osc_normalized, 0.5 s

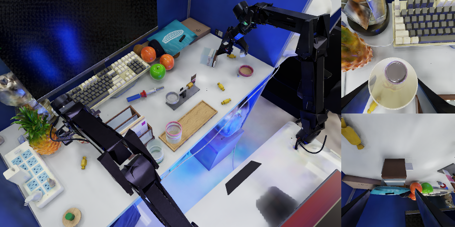R 526 -343 101, 44 25 -86, -50 87 0, 88. L 550 386 71, 51 5 -86, 11 -99 0, 79. Camera 18 368 766, 44 -35 -83, -62 -78 0

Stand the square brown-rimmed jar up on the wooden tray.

[0.000, 0.000, 0.000, 0.000, 0.000, 0.000, -1.00, -0.004, -0.003, 0.006, -0.003, 0.003, -0.002, -1.00]
